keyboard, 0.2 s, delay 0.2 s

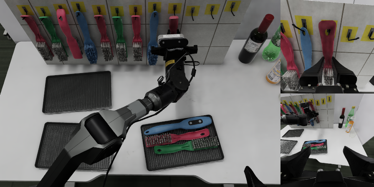R 285 595 99, -14 48 87, 99 10 10, 99. L 89 628 546, 4 9 99, 100 -5 -4, 22. Camera 853, -3 89 46, 100 3 0

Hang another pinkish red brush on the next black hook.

L> a3 r1 s4 k3 e4 j2 x22
